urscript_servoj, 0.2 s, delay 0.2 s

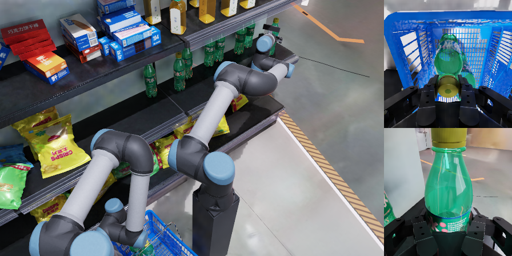R joints -246 -15 38 -180 -85 -2, 556 -1138 768, 45 -81 -38, -87 -49 0, 55. L joints -233 1 124 -208 -104 -60, 221 82 228, -27 -5 -96, 14 -99 1, 28. Camera -455 218 1801, 53 -40 -75, -60 -80 0
servoj([-4.3021, -0.2672, 0.6677, -3.1481, -1.4795, -0.0364]) # right
rq_move(90) # right
servoj([-4.0605, 0.0175, 2.1657, -3.6254, -1.8118, -1.0457]) # left
rq_move(170) # left

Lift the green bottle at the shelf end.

servoj([-4.3010, -0.2893, 0.6714, -3.1342, -1.4805, -0.0360]) # right
rq_move(209) # right
servoj([-4.0602, 0.0221, 2.1667, -3.6223, -1.8113, -1.0456]) # left
rq_move(254) # left
